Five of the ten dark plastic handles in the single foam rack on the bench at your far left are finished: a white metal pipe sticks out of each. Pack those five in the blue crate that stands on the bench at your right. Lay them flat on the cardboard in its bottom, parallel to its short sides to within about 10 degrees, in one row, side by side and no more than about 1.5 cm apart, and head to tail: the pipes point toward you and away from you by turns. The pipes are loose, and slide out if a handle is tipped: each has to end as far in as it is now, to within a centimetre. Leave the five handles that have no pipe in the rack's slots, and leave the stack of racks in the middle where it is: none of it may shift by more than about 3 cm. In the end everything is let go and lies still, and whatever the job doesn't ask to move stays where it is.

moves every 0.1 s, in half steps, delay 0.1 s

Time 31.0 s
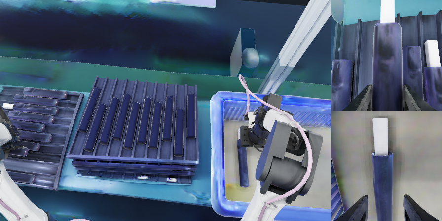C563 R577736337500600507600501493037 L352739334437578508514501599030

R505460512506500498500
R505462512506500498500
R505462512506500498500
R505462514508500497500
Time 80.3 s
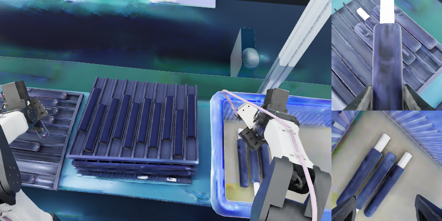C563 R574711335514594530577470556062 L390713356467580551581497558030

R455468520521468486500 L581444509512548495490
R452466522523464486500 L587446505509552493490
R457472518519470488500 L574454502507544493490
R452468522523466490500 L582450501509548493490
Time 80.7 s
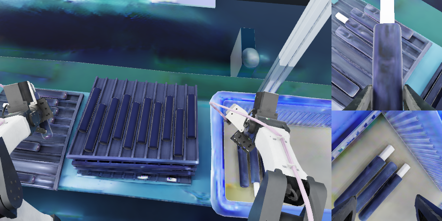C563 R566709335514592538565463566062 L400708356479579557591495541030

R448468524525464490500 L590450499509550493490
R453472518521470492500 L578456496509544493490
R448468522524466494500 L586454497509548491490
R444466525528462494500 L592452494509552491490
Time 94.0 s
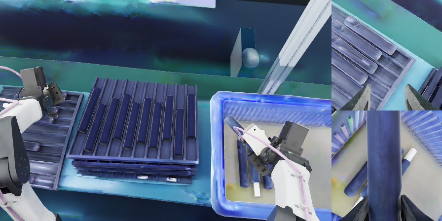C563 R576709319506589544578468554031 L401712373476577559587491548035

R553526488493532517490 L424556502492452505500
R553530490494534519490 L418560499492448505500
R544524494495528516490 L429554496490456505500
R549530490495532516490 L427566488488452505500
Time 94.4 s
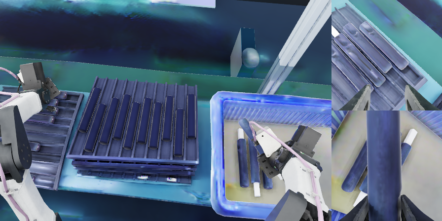C563 R585715316507592539588476541031 L393715378464576555577490563035

R551534492497536518490 L426574484484448505500
R544528498499528516490 L437566485486456505500
R550536496501534516490 L432574480484452503500
R550540498501536518490 L428580474482446503500
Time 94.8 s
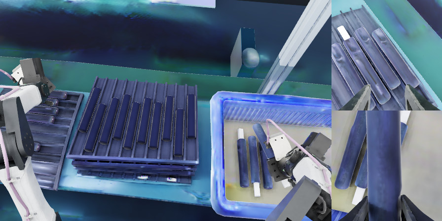C563 R592721313506594534595485526031 L385720382455576547564491576035

R540532503503528516490 L438570477484454503500
R544542500503532518490 L437582471482450503500
R540544503505532518490 L441586463480450504500
R535540505505528516490 L445578466482456505500
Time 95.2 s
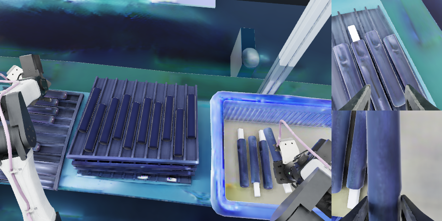C563 R599729311504595532599493508031 L376726386447576536547491588035

R530540504505524514490 L450582458480458504500
R523536508505518510490 L458580453480460504500
R521534510505514508490 L461576459480462504500
R519532508505512508490 L466574457480466504500
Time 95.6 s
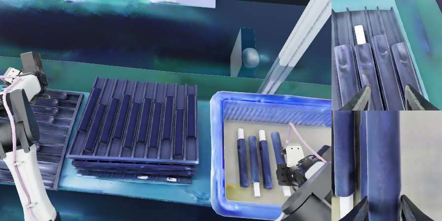C563 R602735310502595531600499497031 L370732388442577528533491594035

R517526509504508506490 L472570450480470504500
R515522509504506504490 L476566448480474504500
R511520511504504504490 L480562449480476506500
R507520509 L482562453480478506500
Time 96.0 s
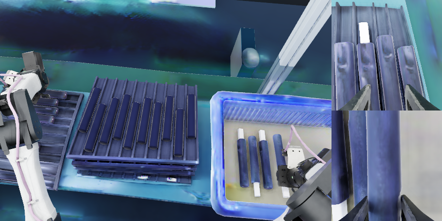C563 R604739310502595532600500494031 L369735387441578522525492596035

R505520508 L482562453480478506500
R504522506 L486564453480478506500
R504518506 L488558451480482506500
R502514504 L490552453480486506500
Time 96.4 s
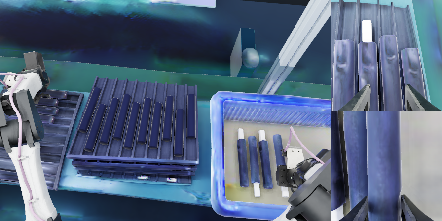C563 R604741310503595532600500493031 L367738387440578518518492598035

R500508504 L490546453480488506500
R500506504 L490544457480490506500
R500506502 L491544459480492506500
R498506502 L491546459480492506500
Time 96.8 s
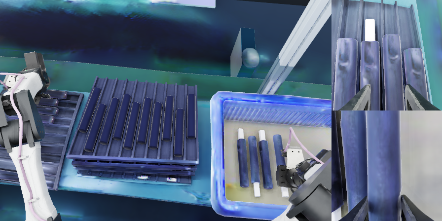C563 R605742310503594533600500493031 L367738387439578516517492598035

R500506502 L493542460482492505500
R500502504 L494526470488494503500
L493506487496496502500
L494494497
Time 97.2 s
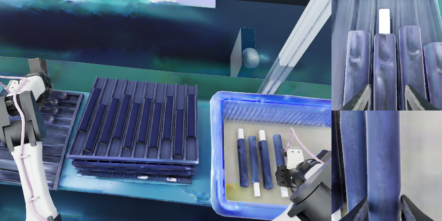C563 R605742311502594533600501493031 L367745382438578508514501599035

L496494500
R498502496 L496494500
R498502496 L500496502
L500496502
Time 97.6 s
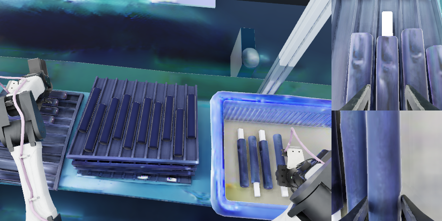C563 R605742311501594533600501493031 L366745381437577507513501599035

L500496504
L500496504
L500496504
L502496502
L500496502
L500496504
L500492506
L500492506
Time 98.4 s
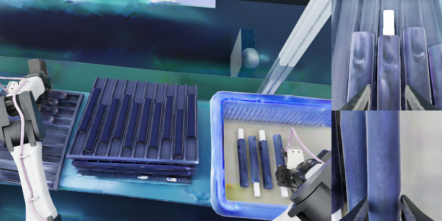C563 R605742311501594533600502492031 L366745381437578507513502599035

R500506500 L499496506
R502512500500498498490 L499500506
R502520500 L498510504
R504524502 L500518504
R504524504 L500524502
R504524504 L502532500
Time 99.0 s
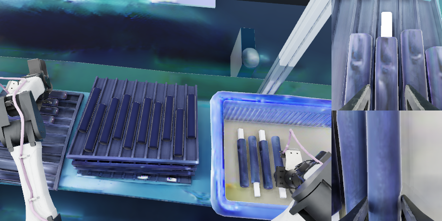C563 R604746310500595532600503492031 L366745382437577508513500599035

R504522504 L502538498
R504520502 L503546494
R502516502 L503550492
R502514502 L505556490494502499500
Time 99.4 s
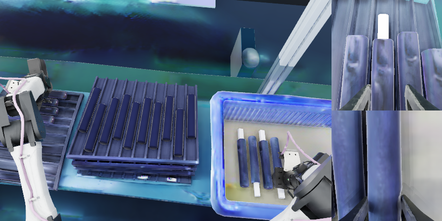C563 R604749311500595533600502492031 L365745383436576510513498599035

R502512500 L505556490494502499500
R500512500 L505554490494502499500
R500512500 L505552488492502499500
R500512500 L505552486492502497500
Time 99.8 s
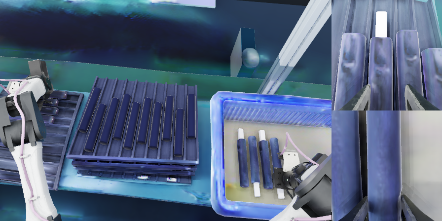C563 R605751311501594533600502492031 L365747383436576511513496599035

R500510498 L507550485490502497500
R500510498 L505546486492502497500
R498510496 L505542488492502497500
R498510496 L505540488492502499500
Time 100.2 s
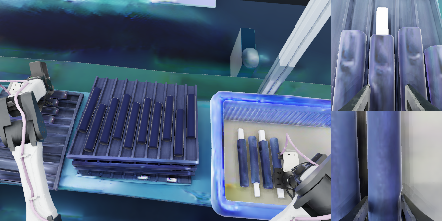C563 R605752311501594534600502492031 L365748383436576510513497599035

R498510494498498498514 L505538488492502499465
R498508494498498498506 L505538488492502499465
R498506494498498498505 L505536490494502497486
R500504494 L510534499498502494500
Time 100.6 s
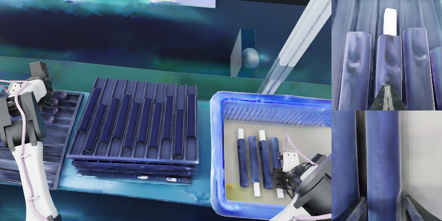C563 R605752311501594534600502492037 L365749382435575508512500599000

R500500494 L508528499498502494500
R500496494 L508522497500502494500
R501488494 L510512497500502494500
R503480494 L510500497500502494500
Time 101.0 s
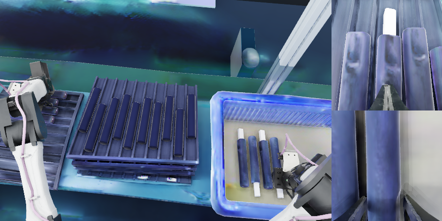C563 R605752311501594534600502492037 L365749382435575508513500599000

R507464493 L510482497500502494500
R512446497 L508462497500502494500
R516424501 L510452497500502494500
R518416504 L510444497500502494500
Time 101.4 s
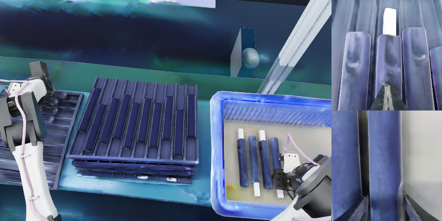C563 R605748310500594533600503492037 L365749382435576508513500599000

R514420503 L508438497
R506440500 L504436502
R500452498 L502434504
R500456498 L500438504
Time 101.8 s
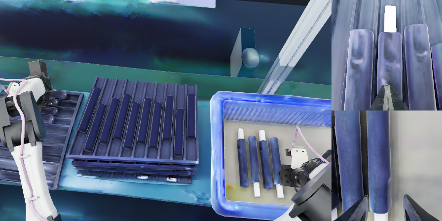C563 R607740311501594533600502492037 L366747381437578507513502599000

R504454500 L500440504
R506452503 L500442504
R508454503 L500442504
R506456503 L500440506
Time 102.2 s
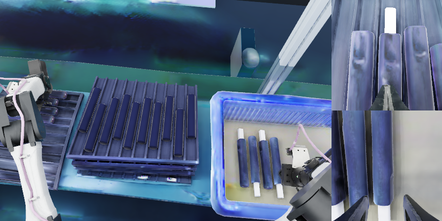C563 R606737310500595533600503492037 L366746381438578507513502599000

R506458503 L500440506
R508458503 L499440506
R508464503 L499442508
R508468505501498494500 L499442508
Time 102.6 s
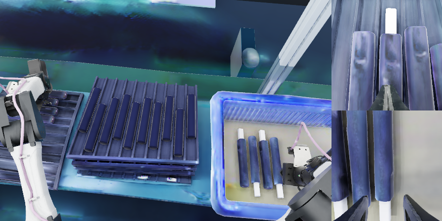C563 R606734310499595532600503492037 L366746380438578506513502599000

R508474503502498496500 L499442508
R508474505503498494500 L499442508
R508474505503498494500 L499448508
R508476505503498494500 L500464506
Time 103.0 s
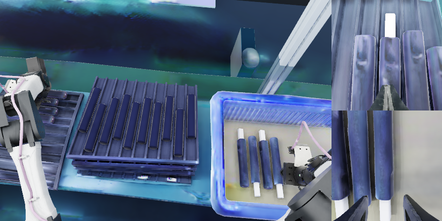C563 R606734310499595532600504492037 L366741381437578508513501599000

R506478503501498494500 L502490498
R506486501 L503510492
R502494500 L503516492
L502512496
